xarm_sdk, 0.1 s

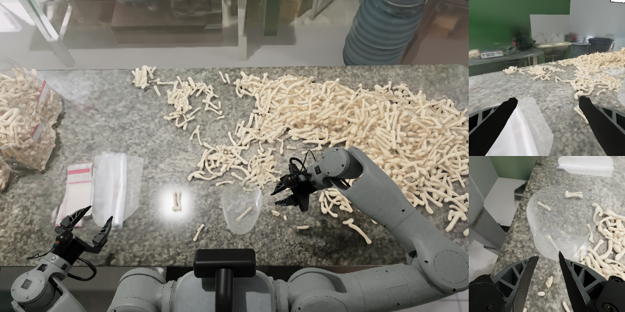R 304 -144 211, -11 63 -77, 99 17 0, 32. L 257 399 226, 88 -39 -26, -41 -91 -3, 82. Camera -23 -37 1195, 44 2 -90, 0 -100 -2
right.set_servo_cartesian([304.0, -143.9, 211.0, -179.8, -39.6, 99.4])
right.set_gripper_position(334)
left.set_servo_cartesian([256.8, 399.2, 226.1, -174.3, -74.7, -29.8])
left.set_gripper_position(850)

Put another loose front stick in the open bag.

right.set_servo_cartesian([302.5, -156.9, 207.8, -180.0, -40.6, 98.1])
right.set_gripper_position(339)
